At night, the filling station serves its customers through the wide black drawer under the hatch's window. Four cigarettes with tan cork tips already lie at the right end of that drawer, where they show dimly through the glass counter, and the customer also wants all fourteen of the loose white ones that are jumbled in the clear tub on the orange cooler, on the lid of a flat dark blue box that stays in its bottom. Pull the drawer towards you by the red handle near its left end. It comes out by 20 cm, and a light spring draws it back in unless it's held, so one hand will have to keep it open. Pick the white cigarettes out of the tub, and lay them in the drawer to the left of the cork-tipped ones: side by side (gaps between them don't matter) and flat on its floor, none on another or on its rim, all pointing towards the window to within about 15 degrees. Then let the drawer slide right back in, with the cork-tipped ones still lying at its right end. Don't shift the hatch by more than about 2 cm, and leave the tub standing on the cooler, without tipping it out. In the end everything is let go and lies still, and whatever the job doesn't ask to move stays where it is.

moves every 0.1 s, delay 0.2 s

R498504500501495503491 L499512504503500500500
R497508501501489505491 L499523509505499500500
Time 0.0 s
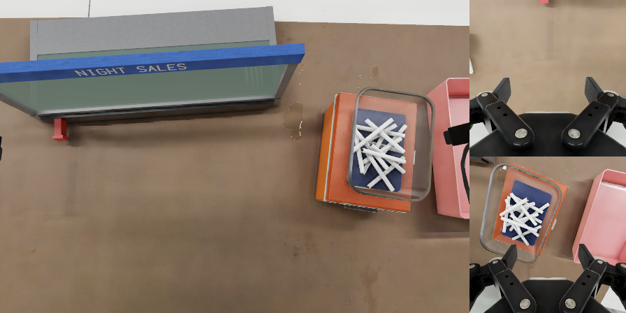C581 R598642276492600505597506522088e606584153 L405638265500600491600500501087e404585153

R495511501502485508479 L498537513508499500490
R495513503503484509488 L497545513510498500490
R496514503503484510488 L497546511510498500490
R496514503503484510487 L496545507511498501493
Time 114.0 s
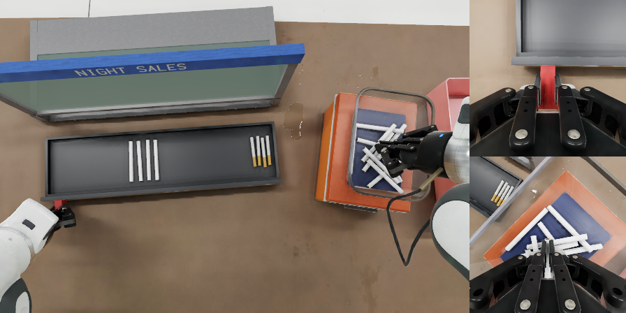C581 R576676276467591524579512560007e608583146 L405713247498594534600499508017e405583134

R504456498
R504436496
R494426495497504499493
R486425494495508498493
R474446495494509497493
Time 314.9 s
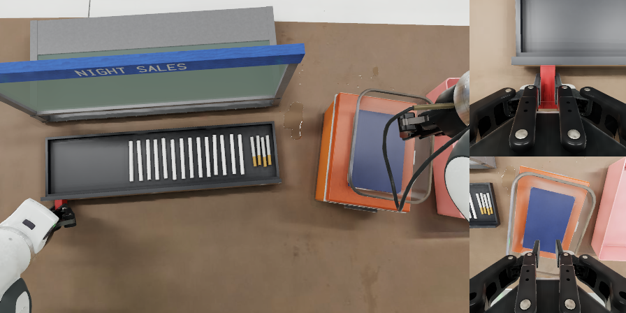C581 R580650277500600499600501506026e603586160 L405713247498594534600500508017e405583134

R509503495
R507503495
R505503495
R504503496
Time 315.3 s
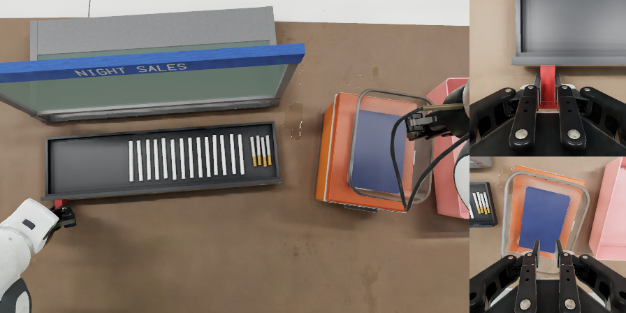C581 R582650277499600499600501506026e603586159 L405713247498594534600500508017e405583134

R503502497
R502501499
hold
hold
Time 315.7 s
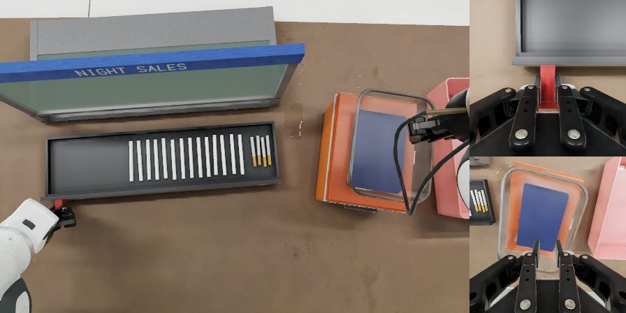C581 R584650275500600499600500507026e603586158 L405713247498594534600500508017e405583134

R498501501
R498500501
hold
hold
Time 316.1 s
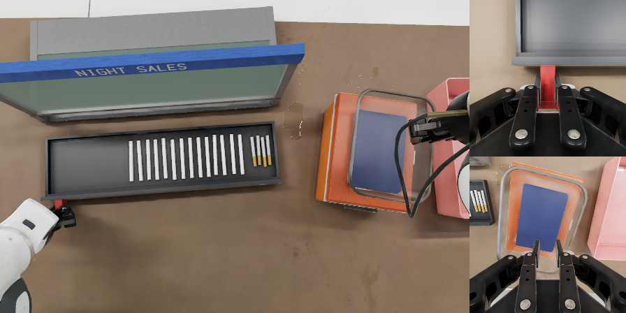C581 R584651275500600500600500507026e604586157 L405713247498594534600500508017e405583134

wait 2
L499500505
L499500510
L498500520
L497500528
L496502540501500500490
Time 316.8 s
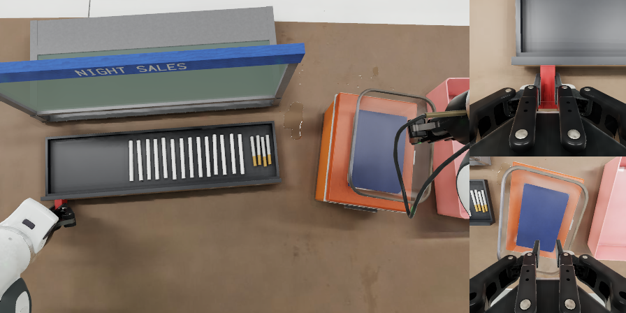C581 R583651275500600500600500507026e604586157 L406712248498594535600499508017e405583136

L495504548
L494505556502500501490
L493506561
L494506551
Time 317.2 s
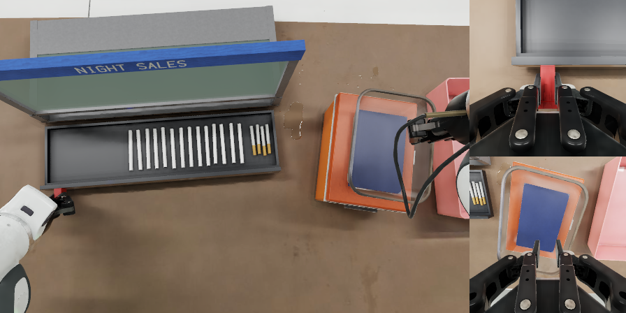C581 R583651275500600500600500507026e604586157 L405711258498593536600500507017e405584143

L494506552502499500490
L494505554503499500490
L495503545503498500490
L495502548503498500490
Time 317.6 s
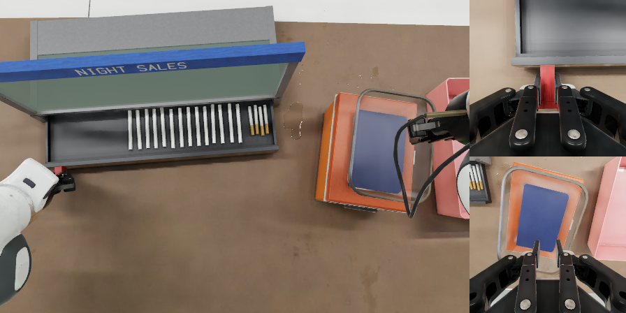C581 R583650275500600500600500507026e604586157 L404712270498593536600500506017e403586154

L494501551503498500490
L494502550503498500490
L494502550503498500490
L495502544503498500490
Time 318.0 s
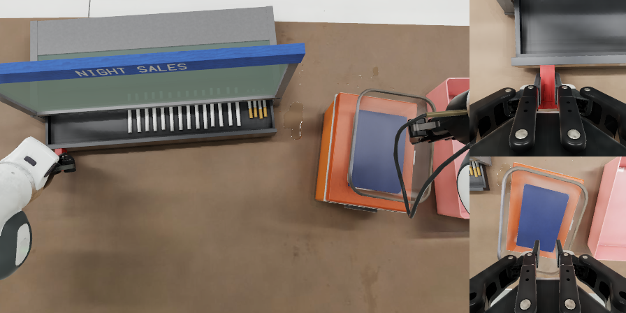C581 R583650275500600500600500507026e604586157 L403712279498592538600500505017e402588161

L495502538502497500490
L496502532501497500490
L496503528501497499490
L497503522501497499524
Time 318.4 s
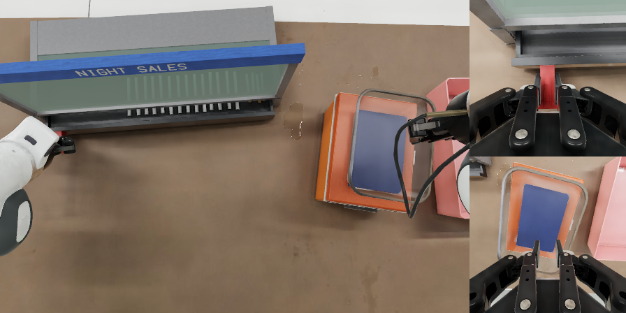C581 R583650275500600500600500507026e604586157 L403712289497592539600501505017e402590167

L497503516501497499524
L497503512501497499524
L497517498496497499515
L497546481490497499500
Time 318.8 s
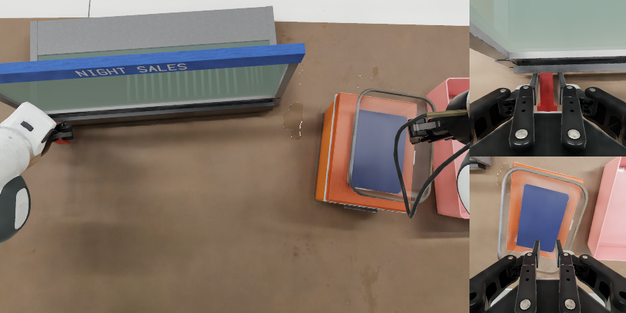C581 R583650275500600500600500507026e604586157 L402699300497587549600500505040e402591168

L497564476488497499500
L497565479489498499500
L497555485491498499500
L497539492494499499500
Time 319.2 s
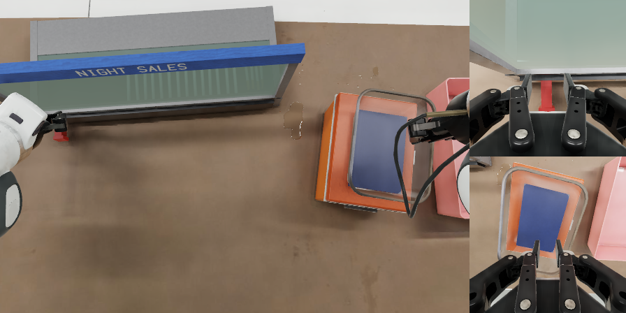C581 R583650275500600500600500507026e604586157 L403705295497590543600500507041e402591168

L497524498
L497511501
L498501503
L500485498
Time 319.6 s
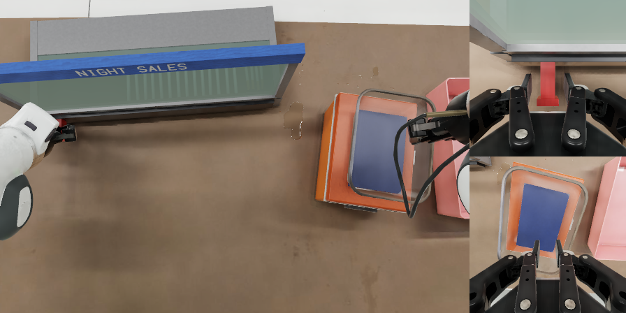C581 R583650275500600500600500507026e604586157 L402714293497592539600500508041e401592171

L501473493
L503455483500501500509
L503440473499500500509
L504428465499500500514
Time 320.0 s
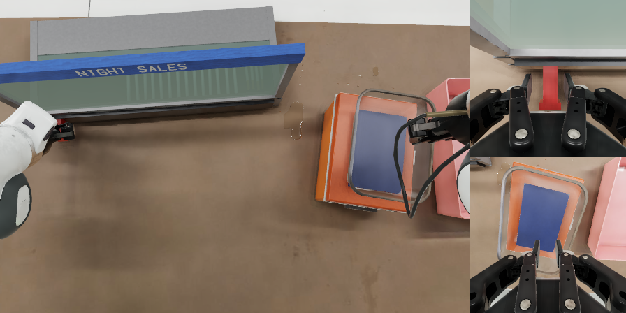C581 R583650275500600500600500507026e604586157 L401710295497591541600500508041e401591169

L505423459498501499506
L506430457498502499509
L506438458498502499500
L507462467498502498500
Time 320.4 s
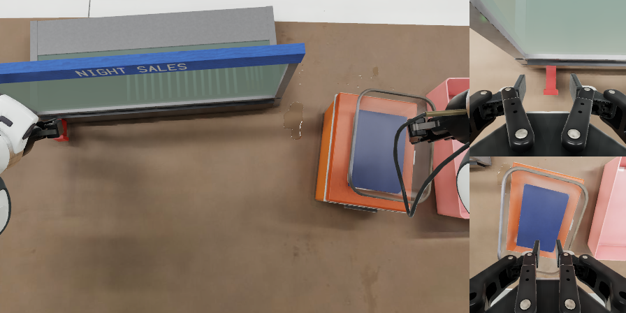C581 R583651275500600500600500507026e604586157 L401685289494591542600502510057e403586154

L507482475498502497500
L508498482498503497500
L508505486497503497500
L508505488497503497500
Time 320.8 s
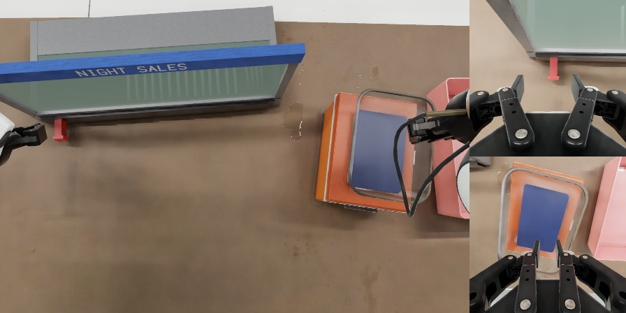C581 R583651275500600500600500507026e604586157 L401678285494591542599502510059e405584145

L508503489498503497500
L507501491499502497500
L505499492
L503497494
